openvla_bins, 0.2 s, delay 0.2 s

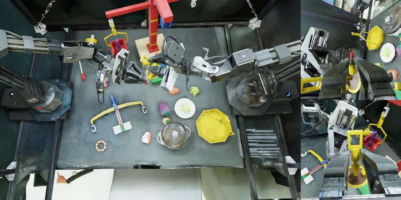R -8 -124 598, -87 -22 43, 33 -93 18, 15. L -21 -71 625, 86 51 -4, -25 49 84, 7. Camera 828, 0 -29 -96

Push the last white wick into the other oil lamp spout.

128 128 127 128 128 128 0 128 130 127 128 128 129 80
